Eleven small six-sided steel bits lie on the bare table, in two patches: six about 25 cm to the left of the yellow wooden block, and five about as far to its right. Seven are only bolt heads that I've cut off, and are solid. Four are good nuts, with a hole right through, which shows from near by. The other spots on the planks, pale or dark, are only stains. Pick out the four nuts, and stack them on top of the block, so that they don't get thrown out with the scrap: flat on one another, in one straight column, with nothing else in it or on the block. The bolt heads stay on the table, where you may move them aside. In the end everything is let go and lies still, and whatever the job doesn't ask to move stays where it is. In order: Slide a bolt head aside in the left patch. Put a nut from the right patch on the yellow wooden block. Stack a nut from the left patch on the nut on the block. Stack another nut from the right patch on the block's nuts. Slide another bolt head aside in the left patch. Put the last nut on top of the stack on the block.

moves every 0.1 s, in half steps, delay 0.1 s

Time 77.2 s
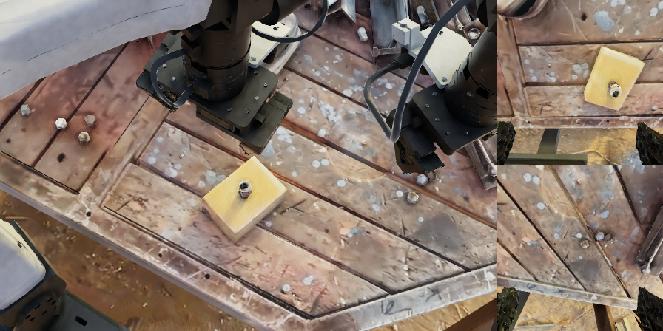C566 R563639321500600498587501549093 L502638325498600500586501449093

hold
hold
hold
hold
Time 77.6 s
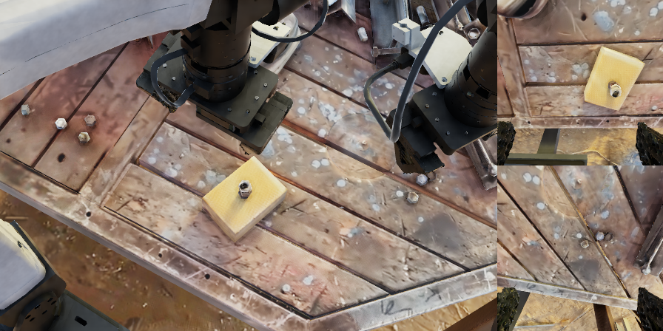C566 R563639321500600498587501549093 L502638325498600500586501449093

done
